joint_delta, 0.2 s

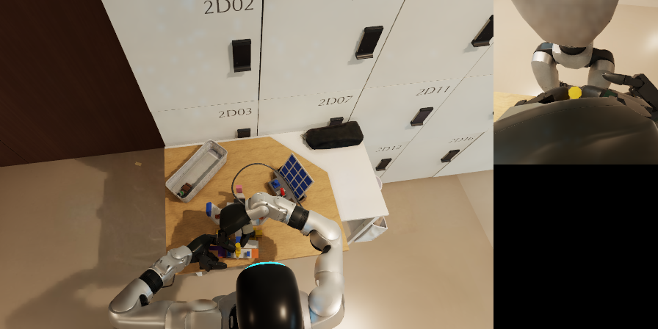R joints -71 -27 61 11 13 -21 48, 195 53 201, -65 -12 -75, -18 98 0, 12, tips -28 74 128, -26 92 123, -56 43 54. L joints -22 81 -57 -22 -71 11 -12, 176 83 149, -44 -90 1, 78 -38 -49, 48, tips 9 55 131, 6 110 134, 43 42 58. Camera -32 39 1115, 47 -3 -88, -7 -100 0

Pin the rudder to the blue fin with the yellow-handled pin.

R509506506510490489494488t500500500i500500500 L500500500500500500499506t500501500i500500500
